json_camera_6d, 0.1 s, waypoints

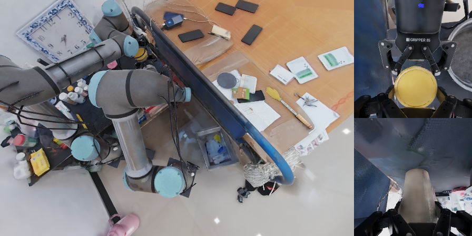R -211 -370 1006, -34 -65 68, -86 51 5, 73. L -222 -387 978, 18 25 95, -87 50 4, 88. Camera 909, -19 -24 -95
{"right": {"position": [-0.211, -0.370, 1.006], "rotation": [0.373, 0.569, 0.733, -0.861, 0.506, 0.046], "gripper": 0.073}, "left": {"position": [-0.222, -0.387, 0.978], "rotation": [0.466, 0.830, -0.305, -0.865, 0.500, 0.038], "gripper": 0.088}}

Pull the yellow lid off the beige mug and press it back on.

{"right": {"position": [-0.211, -0.370, 1.005], "rotation": [0.368, 0.573, 0.732, -0.865, 0.501, 0.043], "gripper": 0.034}, "left": {"position": [-0.219, -0.378, 0.977], "rotation": [0.467, 0.830, -0.305, -0.864, 0.501, 0.041], "gripper": 0.088}}
